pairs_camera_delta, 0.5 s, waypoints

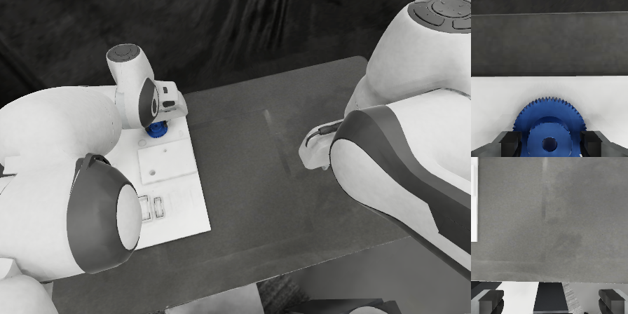R 201 -2 525, 3 46 89, 96 -27 11, 77. L -234 -93 888, 1 45 89, 97 -23 11, 46. Camera 790, -1 -43 -90

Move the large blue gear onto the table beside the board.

R: grip=+1 | L: position x=+0 y=-1 z=+0 rotation rx=+0.1 ry=+0.0 rz=+0.0 grip=-10
